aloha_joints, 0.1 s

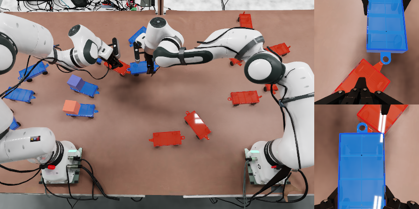R joints 19 67 48 -66 -41 124 -35, 499 87 63, -3 20 -98, 99 16 0, 72. L joints 8 29 -33 -130 -21 165 80, 518 251 60, 5 -40 -91, -99 -16 1, 0. Camera -93 17 1041, 34 1 -94, 0 -100 -1
[0.147, 0.500, -0.577, -2.266, -0.363, 2.873, 1.401, 0.00, 0.339, 1.170, 0.831, -1.158, -0.723, 2.165, -0.614, 0.81]

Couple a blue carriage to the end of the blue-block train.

[0.135, 0.523, -0.564, -2.258, -0.356, 2.883, 1.397, 0.01, 0.341, 1.170, 0.825, -1.159, -0.715, 2.170, -0.601, 0.36]
